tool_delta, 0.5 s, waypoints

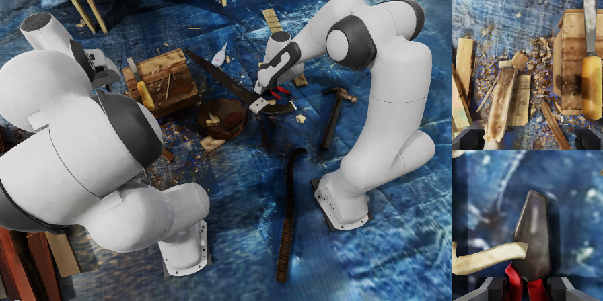R 198 948 749, 0 100 1, 63 -1 77, 34. L -434 673 501, -2 100 6, 91 0 41, 75. Camera 970, 0 92 40, 100 0 0

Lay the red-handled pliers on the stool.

R531473375501500509492 L500500500500500500503
